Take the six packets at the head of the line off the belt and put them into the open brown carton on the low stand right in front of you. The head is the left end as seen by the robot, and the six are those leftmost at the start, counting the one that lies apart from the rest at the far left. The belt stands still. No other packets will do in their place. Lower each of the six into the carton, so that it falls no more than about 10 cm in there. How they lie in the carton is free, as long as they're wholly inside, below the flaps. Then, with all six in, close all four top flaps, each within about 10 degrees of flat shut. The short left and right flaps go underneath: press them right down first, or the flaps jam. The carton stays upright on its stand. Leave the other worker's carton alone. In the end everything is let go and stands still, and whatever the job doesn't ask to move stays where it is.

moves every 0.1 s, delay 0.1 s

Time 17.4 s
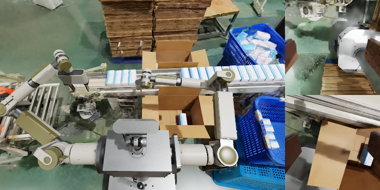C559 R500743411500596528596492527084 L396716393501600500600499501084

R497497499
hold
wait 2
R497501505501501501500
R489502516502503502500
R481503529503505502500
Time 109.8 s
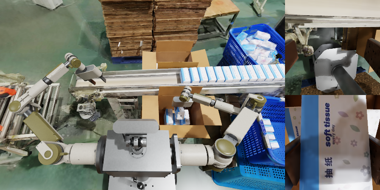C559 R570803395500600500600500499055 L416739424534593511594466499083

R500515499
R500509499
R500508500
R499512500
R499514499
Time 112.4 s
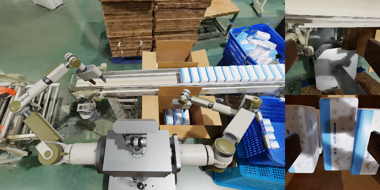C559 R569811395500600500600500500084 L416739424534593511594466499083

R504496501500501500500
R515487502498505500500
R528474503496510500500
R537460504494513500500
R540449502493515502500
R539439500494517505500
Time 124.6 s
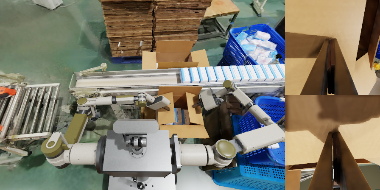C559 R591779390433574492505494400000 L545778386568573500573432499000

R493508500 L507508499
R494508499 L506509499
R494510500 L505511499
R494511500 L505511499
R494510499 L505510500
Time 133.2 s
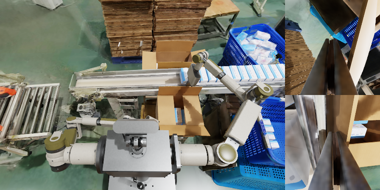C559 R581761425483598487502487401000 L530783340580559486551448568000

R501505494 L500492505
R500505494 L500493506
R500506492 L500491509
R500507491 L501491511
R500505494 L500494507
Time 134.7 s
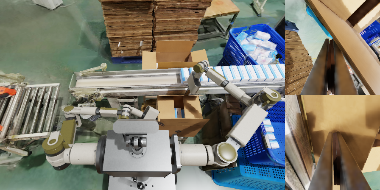C559 R581768412483598487502487401000 L531772353580559486551448568000

R500506491 L500499514
R500504494 L500499510
R501505494 L501500509
R500507492 L501501512
R500508491 L500502514
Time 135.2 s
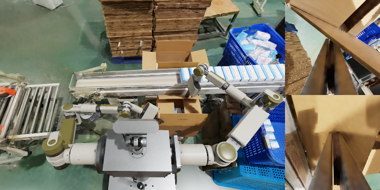C559 R580771408483598487502487401000 L531773360580559486551448568000

R500505494 L500501509
R501505495 L500502509
R500507493 L501504512
R500509492 L502505513
R500506495 L501503508
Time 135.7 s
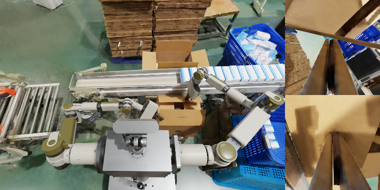C559 R580774405483598487502487401000 L531774365580559486551448568000

R500506496 L501504508
R500508495 L503506511
R500510494 L504506511
R500507496 L502504507
R501507496 L502506507
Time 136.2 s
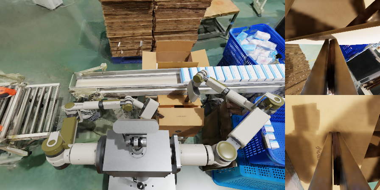C559 R580779402483598487502487401000 L532777371580559486551448568000

R500509496 L503509508
R500510495 L503510509
R500507496 L502506506
R500507497 L502506506
R500510498 L502509508
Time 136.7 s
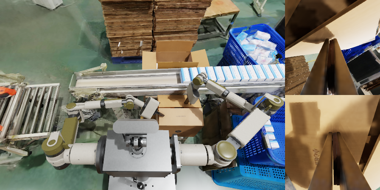C559 R580782400483598487502487401000 L533780375580559486551448568000

R500511498 L502510509
R500508498 L501507506
R500504499 L501504501
R500504500 L500504500
R500504500 L500504500
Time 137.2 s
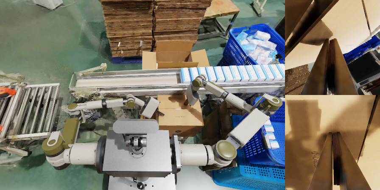C559 R580786399483598487502487401000 L534784377580559486551448568000

R500504500 L500503500
R500503500 L500503500
R500502500 L500503499
R500496500 L500496500
R500489500 L500488500
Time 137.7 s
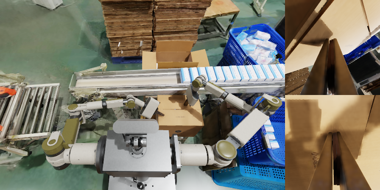C559 R580787399483598487502487401000 L534785377580559486551448568000

R500486501 L500486501
R500486501 L500486500
R500486500 L500486500
R500486500 L500486501
R500486501 L500486500
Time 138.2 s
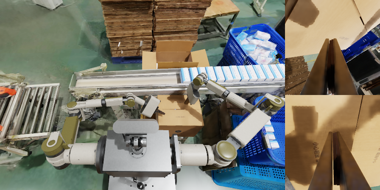C559 R580781399483598487502487401000 L535778377580559486551447568000

R500486501500500500540 L500487500500500500540
R500486501500500500540 L500487500500500500540
R500486501500500500524 L500486500500500500523
R500485501 L500486500
R500491500 L500492501
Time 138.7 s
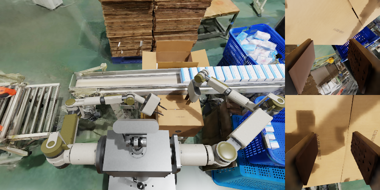C559 R580773399483598486502486401041 L535771377580559486551448568040

R499492500501500500540 L500492501500500500540
R500488500500500500540 L500488500500500500540
R500486501500500500520 L500486500500500500521
R500486501 L500486501
R500492501 L500492501
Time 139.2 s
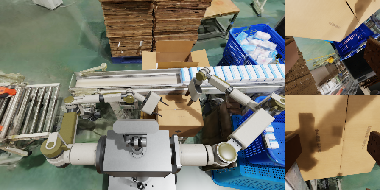C559 R580767399483598487502487401083 L535765377580559486551448569083

R500498501
hold
hold
hold
hold
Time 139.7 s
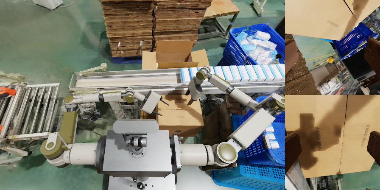C559 R580766400483598487502487401083 L535763377580559486551448568083

hold
hold
hold
hold
hold
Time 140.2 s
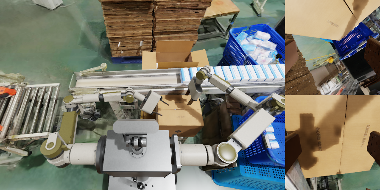C559 R580766400483598487502487401083 L535763377580559486551448568083

hold
hold
hold
hold
hold
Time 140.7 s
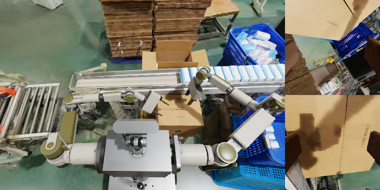C559 R580766400483598487502487401083 L535763377580559486551448568083

done
